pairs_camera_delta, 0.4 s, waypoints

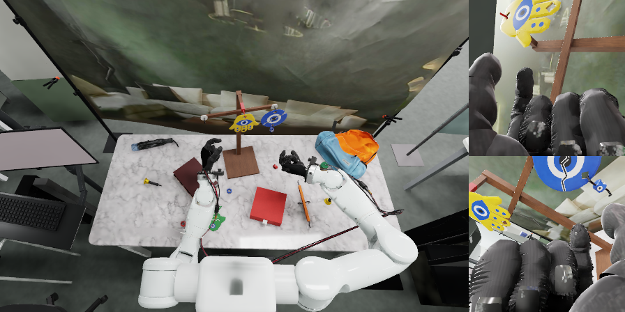R 248 -16 1116, 8 -75 66, 100 6 -4, 23, tips -22 -150 180, -17 -171 174, -14 -128 91, -2 -131 77, 6 -133 70. L -64 -51 1049, 61 -50 -62, -16 -84 51, 23, tips -32 148 194, -14 167 190, -29 126 96, -17 127 82, -2 122 75. Camera 1291, -1 -49 -87

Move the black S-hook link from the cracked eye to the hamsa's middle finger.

R: position x=-2 y=-2 z=+4 rotation rx=+0.0 ry=+0.0 rz=-0.1 grip=+11 thumb thumb_x=-2 thumb_y=+2 thumb_z=+1 index index_x=-1 index_y=-3 index_z=+1 | L: grip=+3 index index_x=+0 index_y=+0 index_z=+0
